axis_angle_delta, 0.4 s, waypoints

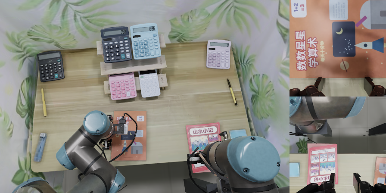R 192 -160 261, 3 0 -100, 2 100 0, 38. L 326 172 7, 0 3 -100, -99 10 0, 79. Camera 192 27 922, 31 -3 -95, -9 -100 0

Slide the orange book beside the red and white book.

right position: 0.0 0.0 0.0; gripper: 3.7
left position: -0.4 -3.7 0.0; rotation: -0.09 0.54 -0.84 0.1; gripper: 7.9
